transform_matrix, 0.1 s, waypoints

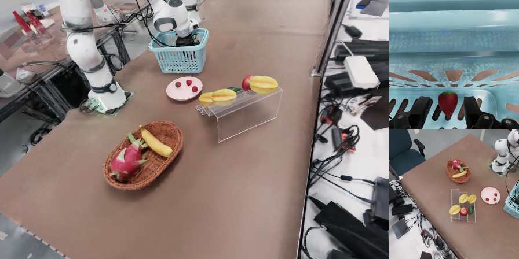R 256 495 37, -6 30 -95, 98 20 0, 48. Camera 880 -591 706, -38 57 -73, 90 41 -15
matrix: -0.188 0.980 -0.060 0.256 0.932 0.198 0.303 0.495 0.309 0.001 -0.951 0.037; gripper: 0.048

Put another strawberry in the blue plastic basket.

matrix: -0.183 0.981 -0.059 0.263 0.938 0.193 0.289 0.466 0.295 -0.002 -0.955 0.113
